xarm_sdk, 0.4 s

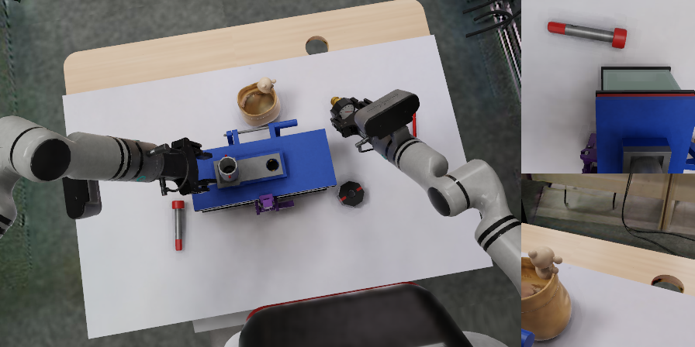R 415 -181 62, 65 25 -71, 36 -93 0, 42. L 321 99 185, 2 -50 -87, 100 2 1, 40. Camera 155 35 984, 18 -3 -98, -17 -98 0
right.set_servo_cartesian([415.4, -181.5, 61.8, 179.9, -44.4, 21.2])
right.set_gripper_position(557)
left.set_servo_cartesian([321.3, 98.8, 184.9, 179.4, 30.0, 90.7])
left.set_gripper_position(524)

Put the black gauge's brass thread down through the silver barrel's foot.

right.set_servo_cartesian([374.3, -205.6, 63.1, 179.4, -44.5, 18.6])
right.set_gripper_position(0)
left.set_servo_cartesian([321.4, 98.8, 184.9, 179.3, 29.9, 90.7])
left.set_gripper_position(514)
